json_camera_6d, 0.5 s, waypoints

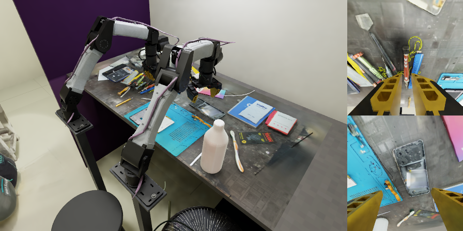R 136 -83 945, 0 77 64, 89 -29 34, 94. L -117 -206 1129, -2 77 64, 75 43 -50, 18. Camera 621, 1 -77 -64
{"right": {"position": [0.136, -0.083, 0.945], "rotation": [-0.448, -0.573, 0.687, 0.894, -0.288, 0.342], "gripper": 0.094}, "left": {"position": [-0.117, -0.206, 1.129], "rotation": [0.663, -0.466, 0.585, 0.748, 0.435, -0.502], "gripper": 0.018}}

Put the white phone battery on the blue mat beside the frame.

{"right": {"position": [0.162, -0.077, 0.959], "rotation": [-0.618, -0.499, 0.607, 0.786, -0.392, 0.478], "gripper": 0.094}, "left": {"position": [-0.117, -0.206, 1.129], "rotation": [0.663, -0.469, 0.583, 0.748, 0.429, -0.506], "gripper": 0.019}}
